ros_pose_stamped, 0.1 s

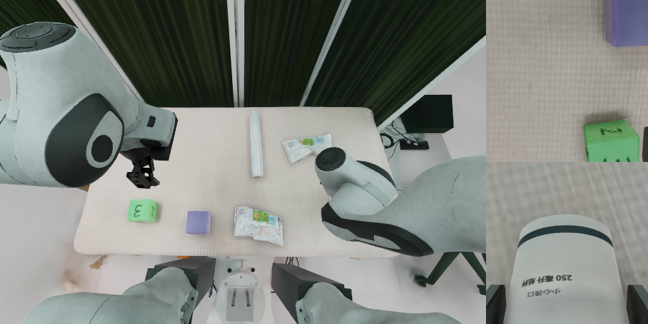R 336 -326 51, -10 -51 -86, -98 19 0, 65. L 324 254 298, -4 -1 -100, -100 -4 4, 85. Camera 160 30 766, 38 3 -92, 9 -100 1
right_pose: {position: {x: 0.3356, y: -0.3261, z: 0.0513}, orientation: {x: 0.614, y: -0.742, z: 0.172, w: 0.207}}
right_gripper: {position: 0.0648}
left_pose: {position: {x: 0.3240, y: 0.2536, z: 0.2980}, orientation: {x: 0.720, y: -0.693, z: -0.012, w: 0.017}}
left_gripper: {position: 0.0849}

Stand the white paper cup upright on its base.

right_pose: {position: {x: 0.3334, y: -0.3289, z: 0.0661}, orientation: {x: 0.629, y: -0.760, z: 0.105, w: 0.128}}
right_gripper: {position: 0.0650}
